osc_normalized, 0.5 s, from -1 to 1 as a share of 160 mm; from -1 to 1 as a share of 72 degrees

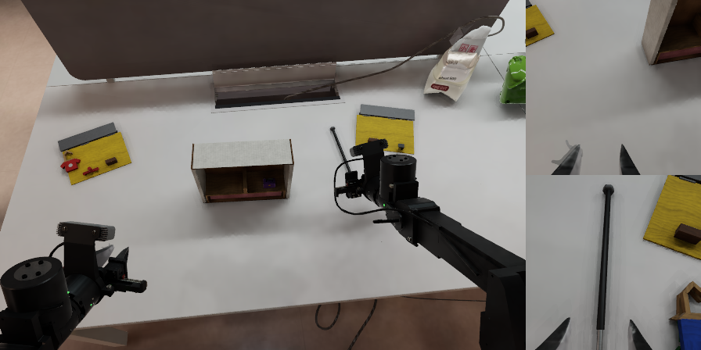R 562 -253 49, 76 11 -64, 14 -99 0, 38. L 363 247 171, 77 -17 -62, -21 -98 0, 25. Camera 164 0 748, 51 -3 -86, -6 -100 0

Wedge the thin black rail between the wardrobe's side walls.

[0.096, 0.015, -0.143, 0.000, 0.000, 0.000, 0.15, 0.032, -0.248, 0.077, -0.309, -0.071, 0.032, 0.42]
